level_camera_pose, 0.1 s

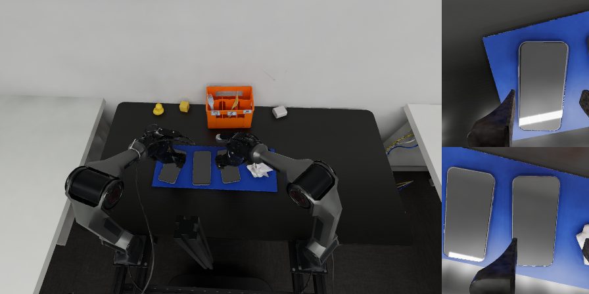R 44 860 413, -4 98 18, 98 1 17, 83. L -199 868 429, 5 98 18, 96 0 -28, 84. Camera 921, 0 87 49, 100 0 0
R511715353496598518598501517083 L450717357505598518596500472084

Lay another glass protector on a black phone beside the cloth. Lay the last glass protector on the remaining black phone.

R517710349495598521598501518084 L448713352506598521596500473084
